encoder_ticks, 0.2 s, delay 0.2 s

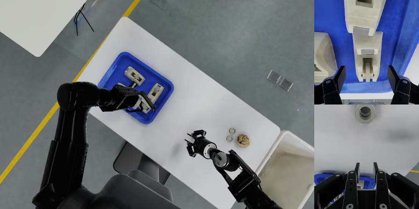R joints 71 -20 -26 79 51 -13 -22, 280 -65 128, -6 42 -91, -99 -14 0, 29. L joints -72 21 40 -75 -43 43 21, 290 346 76, 1 34 -94, -100 2 0, 71. Camera 306 148 1003, 3 2 -100, 56 -83 0
2855,1823,1755,2950,2628,1904,1795,29,1231,2292,2503,1191,1561,2539,2287,71

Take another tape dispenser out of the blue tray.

2855,1823,1755,2950,2628,1904,1795,29,1305,2226,2538,1332,1543,2468,2281,66
